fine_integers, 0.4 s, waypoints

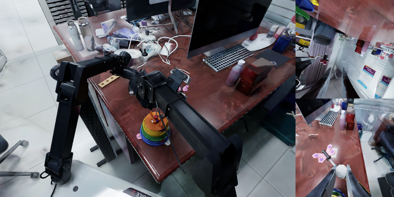R 378 -39 206, 73 -49 -47, -52 -85 7, 21. L 481 120 134, 5 -97 -24, 96 11 -25, 24. Camera -43 -61 654, 61 24 -75, 36 -93 0
37793,-3921,20563,23571,-6166,13818,2081,48071,11996,13363,11765,16161,-12157,2448

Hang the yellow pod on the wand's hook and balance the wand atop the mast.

33575,271,22956,24483,-4839,14524,0,47983,11969,13397,11764,16189,-12156,2536
